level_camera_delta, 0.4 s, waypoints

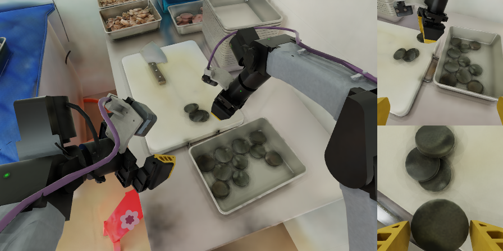R 88 509 426, -40 91 13, 53 11 84, 49. L -71 375 229, 68 48 55, 64 -2 -77, 93. Camera 593, -1 81 58, 100 1 0

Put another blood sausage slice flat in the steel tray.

R575454390502505482495 L500500500500500500500
